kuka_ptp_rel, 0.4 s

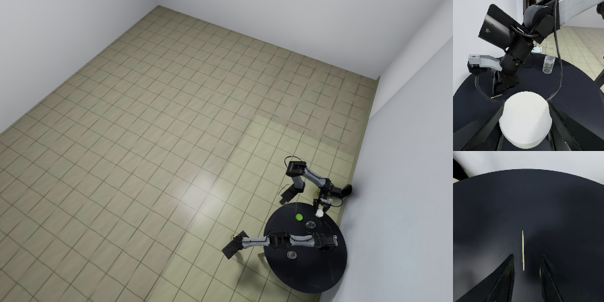R joints 50 146 124 -32 -2 -4, 400 180 431, 36 47 -80, 81 -58 2, 32. L joints 27 61 36 -48 73 72, 228 246 576, 51 -81 -29, -84 -54 2, 48. Camera 40 -434 2056, -36 30 -88, 65 76 0

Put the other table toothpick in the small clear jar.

R: PTP_REL {A1 0.15, A2 -0.31, A3 -2.38, A4 2.18, A5 -0.34, A6 -0.65}
R: GRIP(33.1)
L: GRIP(37.1)
